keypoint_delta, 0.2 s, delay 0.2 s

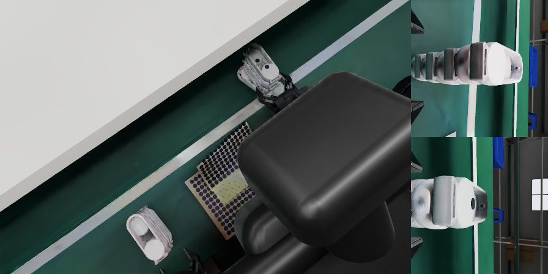R 201 865 331, -53 26 80, 83 0 55, 78. L -90 857 -212, -58 48 66, 75 1 66, 80. Camera 945, 0 99 17, 100 0 0

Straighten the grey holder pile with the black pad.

R498519499497492501506492504 L500500500503500503497500497
